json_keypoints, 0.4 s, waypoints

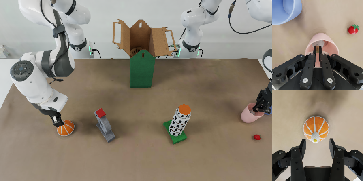R 663 -358 116, -1 1 -100, 89 46 -1, 51. L 601 596 91, -2 -1 -100, 95 -30 -1, 9. Camera 1045 -31 878, -58 3 -81, 2 100 2
{"right": {"points": [664.6, -359.6, 235.7, 631.9, -374.8, 115.9, 694.5, -342.2, 115.5]}, "left": {"points": [602.3, 597.2, 210.9, 614.3, 591.6, 90.8, 586.7, 600.3, 91.1]}}

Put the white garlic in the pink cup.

{"right": {"points": [664.5, -359.3, 235.7, 632.2, -374.5, 115.9, 694.1, -342.3, 115.5]}, "left": {"points": [611.0, 598.2, 193.5, 619.7, 594.0, 73.5, 600.5, 600.0, 73.5]}}
